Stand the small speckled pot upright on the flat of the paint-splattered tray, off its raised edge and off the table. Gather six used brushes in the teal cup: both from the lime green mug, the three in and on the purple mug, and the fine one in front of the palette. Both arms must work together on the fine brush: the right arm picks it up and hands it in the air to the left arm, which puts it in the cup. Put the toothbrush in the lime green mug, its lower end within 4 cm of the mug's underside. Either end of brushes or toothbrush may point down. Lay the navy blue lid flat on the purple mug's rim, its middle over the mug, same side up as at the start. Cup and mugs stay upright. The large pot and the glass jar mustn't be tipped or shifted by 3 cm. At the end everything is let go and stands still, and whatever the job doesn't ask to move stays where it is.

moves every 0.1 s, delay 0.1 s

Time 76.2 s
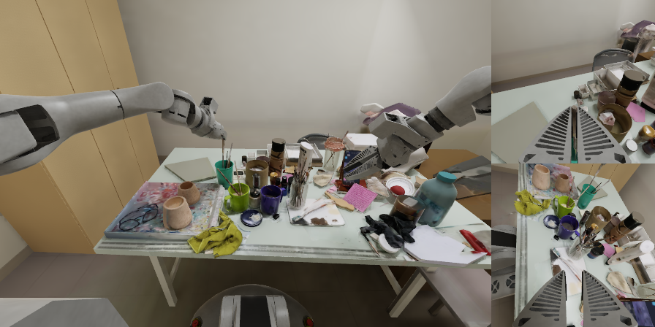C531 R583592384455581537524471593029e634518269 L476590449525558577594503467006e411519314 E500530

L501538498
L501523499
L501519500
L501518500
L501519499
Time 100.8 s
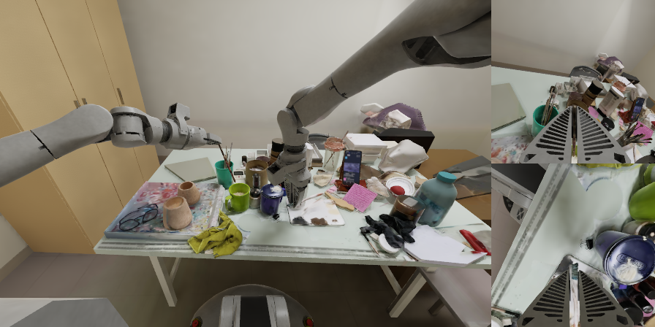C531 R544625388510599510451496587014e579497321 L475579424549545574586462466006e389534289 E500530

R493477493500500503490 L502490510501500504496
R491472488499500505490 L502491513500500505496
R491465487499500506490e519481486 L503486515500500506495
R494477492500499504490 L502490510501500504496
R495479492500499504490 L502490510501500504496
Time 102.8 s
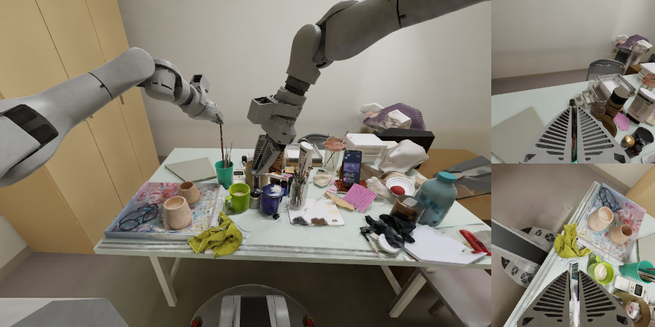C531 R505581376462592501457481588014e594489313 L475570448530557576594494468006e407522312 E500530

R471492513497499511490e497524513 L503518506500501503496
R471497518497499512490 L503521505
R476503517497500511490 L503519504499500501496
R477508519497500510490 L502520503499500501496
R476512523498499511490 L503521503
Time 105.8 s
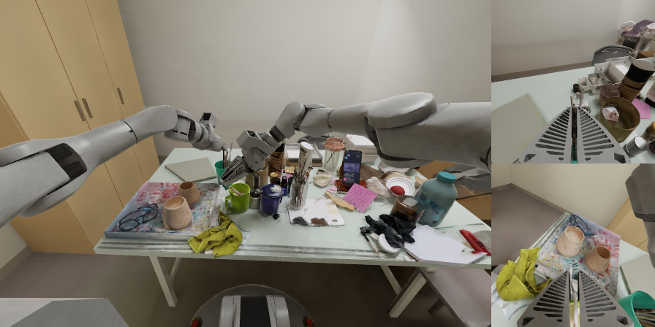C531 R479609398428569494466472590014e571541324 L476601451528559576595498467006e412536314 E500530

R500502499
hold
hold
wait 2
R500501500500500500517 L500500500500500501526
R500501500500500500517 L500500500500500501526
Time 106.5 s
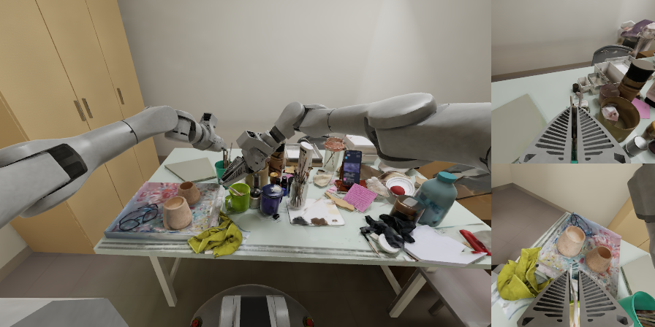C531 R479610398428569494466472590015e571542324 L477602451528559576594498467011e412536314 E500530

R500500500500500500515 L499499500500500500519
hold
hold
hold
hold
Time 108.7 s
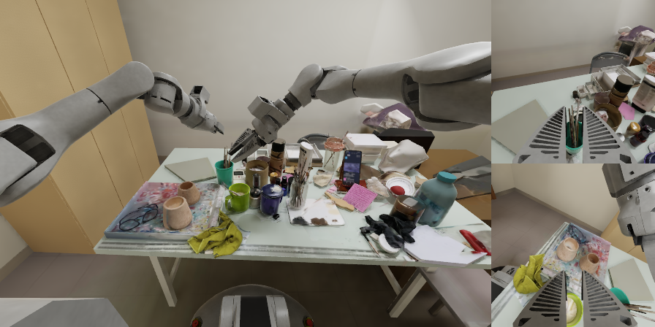C531 R488584399428569494466472590028e581525325 L473577442528559576594498467029e404529309 E500530

hold
hold
hold
hold
hold
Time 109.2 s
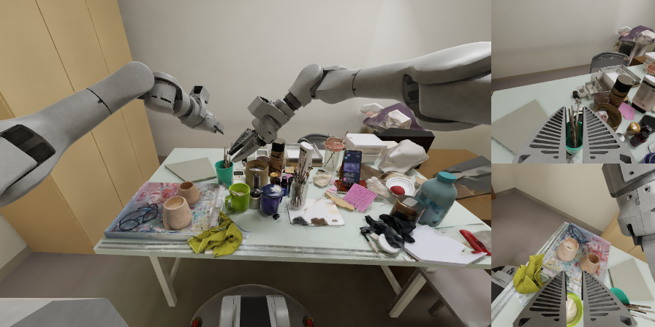C531 R488584399428569494466472590028e581525325 L473577442528559576594498467029e404529309 E500530

hold
hold
hold
hold
hold
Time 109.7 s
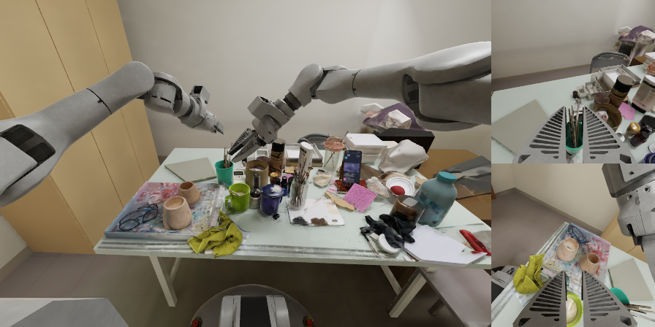C531 R488584399428569494466472590028e581525325 L473577442528559576594498467029e404529309 E500530

done
